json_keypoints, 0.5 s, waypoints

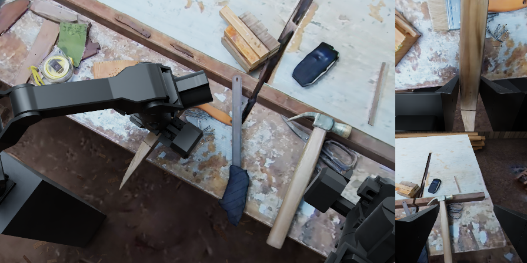R 354 -309 281, 77 1 -64, 0 -100 -1, 86. L 287 76 79, 0 1 -100, -3 -100 -1, 23. Camera 105 -142 1040, 22 15 -96, 56 -83 0
{"right": {"points": [261.8, -309.9, 357.8, 353.9, -256.2, 281.3, 353.5, -362.2, 279.9]}, "left": {"points": [287.4, 75.4, 198.9, 286.7, 54.5, 78.8, 288.2, 97.4, 79.1]}}

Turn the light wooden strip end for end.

{"right": {"points": [261.7, -309.9, 357.7, 353.9, -256.1, 281.5, 353.6, -362.1, 280.0]}, "left": {"points": [277.0, 90.4, 198.8, 285.1, 84.4, 78.8, 267.1, 93.1, 78.8]}}
